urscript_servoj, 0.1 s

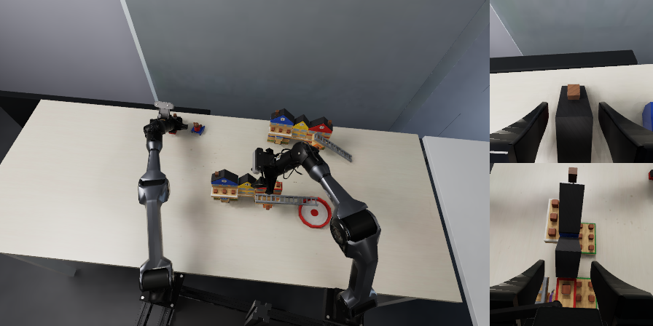R joints 34 117 -98 41 65 -79, 353 34 182, -2 64 -77, 100 5 1, 56. L joints 10 162 -152 -26 41 30, 677 423 33, 74 -4 -67, -6 -100 0, 57. Camera -120 43 1056, 51 3 -86, 10 -99 3
servoj([0.5985, 2.0394, -1.7084, 0.7171, 1.1291, -1.3875]) # right
rq_move(109) # right
servoj([0.1678, 2.8245, -2.6465, -0.4499, 0.7177, 0.5203]) # left
rq_move(106) # left

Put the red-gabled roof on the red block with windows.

rq_move(108) # right
rq_move(118) # left
